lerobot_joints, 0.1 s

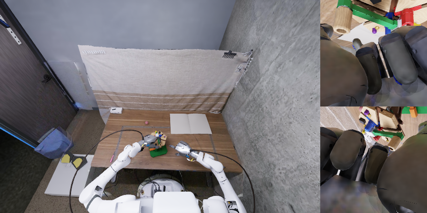R joints -69 -41 12 -135 -40 35 30, 414 -69 263, 24 41 -88, -72 -53 -45, 57, tips -19 -134 239, -18 -198 239, 4 -138 136, 28 -137 128, 36 -151 114. L joints 47 64 22 -131 8 10 -24, 474 59 252, -6 -50 -87, 98 -21 5, 36, tips -57 145 222, -54 189 223, -24 140 124, -1 144 121, 16 150 113. Camera -42 73 1317, 67 -2 -74, -2 -100 1
{"right_j1.pos": -68.5, "right_j2.pos": -41.3, "right_j3.pos": 11.8, "right_j4.pos": -134.6, "right_j5.pos": -40.2, "right_j6.pos": 34.6, "right_j7.pos": 29.7, "right_grip.pos": 60, "right_thumb_x.pos": -18.5, "right_thumb_y.pos": -133.5, "right_thumb_z.pos": 238.9, "right_index_x.pos": -17.8, "right_index_y.pos": -198.5, "right_index_z.pos": 239.1, "right_middle_x.pos": 3.7, "right_middle_y.pos": -138.2, "right_middle_z.pos": 136.1, "right_ring_x.pos": 28.2, "right_ring_y.pos": -136.9, "right_ring_z.pos": 127.7, "right_little_x.pos": 36.3, "right_little_y.pos": -150.8, "right_little_z.pos": 114.1, "left_j1.pos": 47.0, "left_j2.pos": 63.6, "left_j3.pos": 22.3, "left_j4.pos": -131.2, "left_j5.pos": 7.8, "left_j6.pos": 9.6, "left_j7.pos": -23.6, "left_grip.pos": 38, "left_thumb_x.pos": -56.7, "left_thumb_y.pos": 145.2, "left_thumb_z.pos": 221.8, "left_index_x.pos": -53.8, "left_index_y.pos": 188.9, "left_index_z.pos": 222.6, "left_middle_x.pos": -24.2, "left_middle_y.pos": 140.1, "left_middle_z.pos": 124.4, "left_ring_x.pos": -0.8, "left_ring_y.pos": 144.2, "left_ring_z.pos": 121.4, "left_little_x.pos": 16.0, "left_little_y.pos": 150.4, "left_little_z.pos": 113.2}

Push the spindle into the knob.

{"right_j1.pos": -74.7, "right_j2.pos": -40.4, "right_j3.pos": 17.1, "right_j4.pos": -136.9, "right_j5.pos": -40.8, "right_j6.pos": 32.4, "right_j7.pos": 32.3, "right_grip.pos": 62, "right_thumb_x.pos": -18.4, "right_thumb_y.pos": -133.9, "right_thumb_z.pos": 238.9, "right_index_x.pos": -17.8, "right_index_y.pos": -198.5, "right_index_z.pos": 239.1, "right_middle_x.pos": 3.6, "right_middle_y.pos": -138.3, "right_middle_z.pos": 135.9, "right_ring_x.pos": 28.3, "right_ring_y.pos": -136.8, "right_ring_z.pos": 127.9, "right_little_x.pos": 36.3, "right_little_y.pos": -150.9, "right_little_z.pos": 114.0, "left_j1.pos": 48.7, "left_j2.pos": 66.0, "left_j3.pos": 18.7, "left_j4.pos": -131.5, "left_j5.pos": 5.2, "left_j6.pos": 8.3, "left_j7.pos": -23.1, "left_grip.pos": 45, "left_thumb_x.pos": -56.6, "left_thumb_y.pos": 145.3, "left_thumb_z.pos": 221.7, "left_index_x.pos": -53.4, "left_index_y.pos": 188.1, "left_index_z.pos": 222.5, "left_middle_x.pos": -24.2, "left_middle_y.pos": 140.2, "left_middle_z.pos": 124.3, "left_ring_x.pos": -0.8, "left_ring_y.pos": 144.2, "left_ring_z.pos": 121.4, "left_little_x.pos": 16.0, "left_little_y.pos": 150.4, "left_little_z.pos": 113.2}
